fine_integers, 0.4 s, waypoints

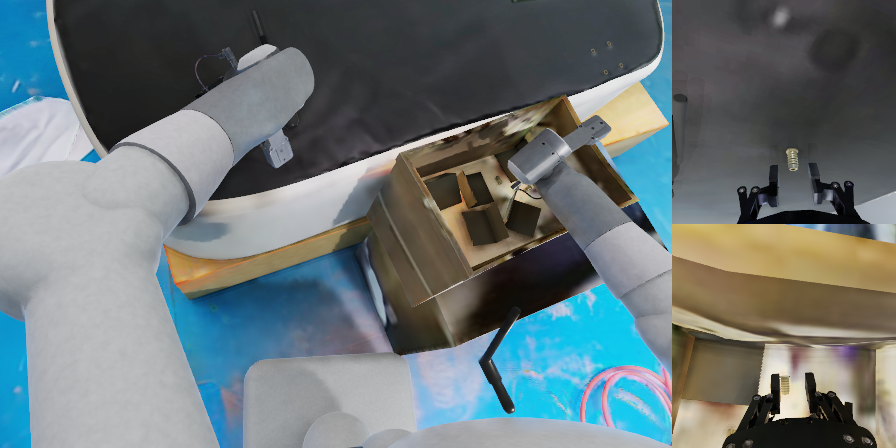R 517 -435 734, 20 -61 -77, -87 -48 14, 23. L 663 258 831, 56 34 -76, -61 79 -9, 28. Camera 154 193 1486, 33 -19 -92, -8 -98 17
51704,-43485,73433,22613,-12620,6943,2338,66259,25818,83066,-8304,22917,1854,2813

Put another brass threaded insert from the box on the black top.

51813,-43425,73494,22658,-12637,6944,2422,65912,25716,84967,-8326,22898,1841,2792
